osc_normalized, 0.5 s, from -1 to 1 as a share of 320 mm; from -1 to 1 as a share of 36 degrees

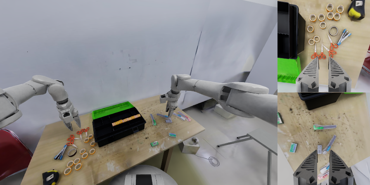R 530 -223 87, 17 1 -98, 98 6 17, 52. L 397 485 84, 6 4 -100, -55 83 0, 43. Base. Camera -119 26 672, 86 0 -50, -1 -100 -1

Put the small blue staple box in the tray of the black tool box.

[-0.017, -0.006, -0.085, -0.003, 0.023, -0.052, 0.31, 0.005, -0.028, -0.085, -0.007, -0.008, -0.015, 0.48, 0.000, 0.000, 0.000]
